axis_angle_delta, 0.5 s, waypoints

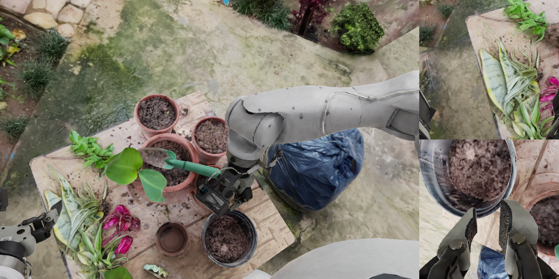R 280 -55 162, -41 27 -87, 90 29 -33, 22. L 452 345 229, 79 -23 -58, -27 -96 1, 121. Camera 191 177 890, 32 -33 -89, -47 -87 15

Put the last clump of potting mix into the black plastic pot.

right position: 16.6 -3.7 -0.9; rotation: 0.43 -0.80 0.42 19.5; gripper: 2.3
